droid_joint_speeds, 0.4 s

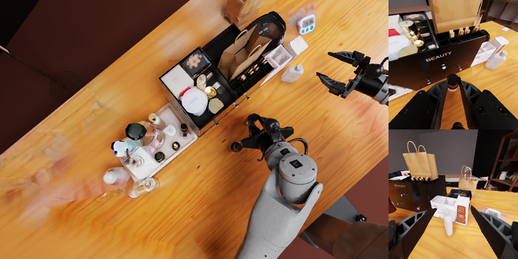R joints -106 -82 117 -113 4 24 41, 461 -298 171, 92 27 -28, 28 -96 -1, 82. L joints 52 -59 -30 -114 -89 42 61, 473 -10 164, 65 -28 -70, -39 -92 0, 24. Camera 476 222 918, 11 -9 -99, -63 -78 0

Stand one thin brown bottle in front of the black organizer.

[0.00, 0.00, 0.00, 0.00, 0.00, 0.00, 0.00, 0.00, -0.07, -0.10, 0.28, 0.06, 0.10, -0.11, -0.09, 1.00]
